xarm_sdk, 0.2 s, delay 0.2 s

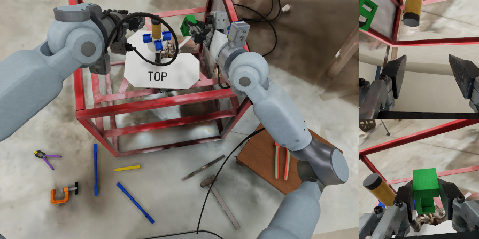R 707 -174 663, 88 30 -38, 20 -94 -28, 29. L 691 -3 735, 73 -37 -58, 36 92 -13, 52. Camera 170 -26 1297, 32 -9 -94, -14 -99 5
right.set_servo_cartesian([706.7, -174.4, 662.7, -143.8, -62.1, -20.6])
right.set_gripper_position(247)
left.set_servo_cartesian([691.0, -3.3, 735.3, -167.6, 53.5, 168.6])
left.set_gripper_position(433)

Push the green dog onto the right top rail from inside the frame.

right.set_servo_cartesian([737.4, -275.7, 636.6, -174.9, -64.8, -1.0])
right.set_gripper_position(0)
left.set_servo_cartesian([691.3, -2.2, 735.7, -168.2, 53.6, 168.2])
left.set_gripper_position(438)
